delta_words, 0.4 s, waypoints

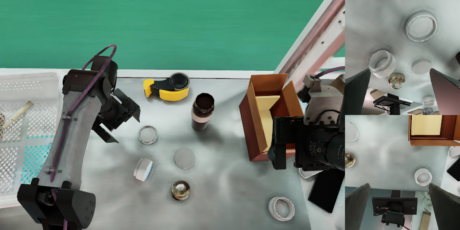R 262 477 136, -5 87 48, 100 2 5, 87. L -144 641 258, 5 100 8, 68 -9 73, 87. Camera 786, 0 90 43, 100 0 0

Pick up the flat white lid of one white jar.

L right 43 down 87 away 36 tipnear 4 ccw 16 tipleft 1
